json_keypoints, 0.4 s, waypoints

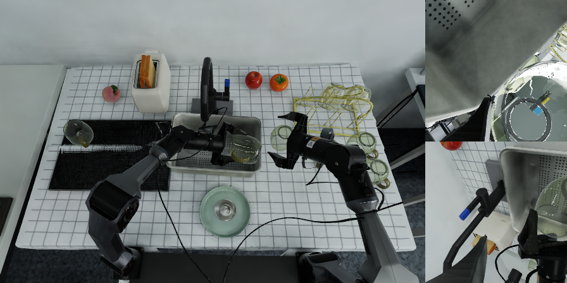R 331 -165 292, 57 45 -69, -81 22 -54, 99. L 355 -59 167, 13 -85 -51, 70 -29 65, 88. Camera 9 -1 937, 42 3 -91, 3 -100 -2
{"right": {"points": [261.7, -218.3, 373.9, 379.0, -177.6, 323.7, 282.2, -152.0, 259.4]}, "left": {"points": [338.9, 42.3, 228.2, 392.5, -75.0, 201.9, 316.6, -43.9, 131.4]}}

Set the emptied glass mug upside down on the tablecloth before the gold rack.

{"right": {"points": [227.8, -216.1, 368.9, 342.8, -177.7, 311.7, 242.8, -159.4, 248.3]}, "left": {"points": [333.9, 30.1, 238.2, 367.6, -87.5, 215.1, 314.7, -75.9, 175.7]}}
